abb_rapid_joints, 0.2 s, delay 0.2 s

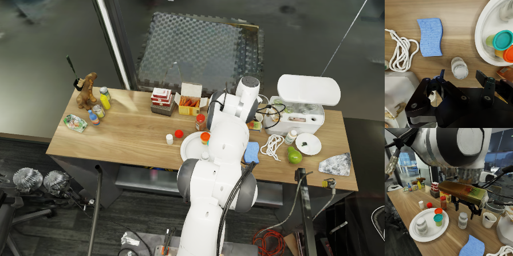R joints -5 38 -7 -85 5 123 -14, 703 -127 99, 0 -1 -100, -1 100 -1, 74. Camera 5 -3 1198, 52 7 -85, 14 -99 0
MoveAbsJ [-4.6,38.3,-7.2,-85.0,4.7,123.0,-13.7], vmax, fine, tool0;
g_MoveTo 74.1;

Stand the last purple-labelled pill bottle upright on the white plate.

MoveAbsJ [-4.6,38.1,-7.0,-84.9,4.7,122.7,-13.7], vmax, fine, tool0;
g_MoveTo 74.4;
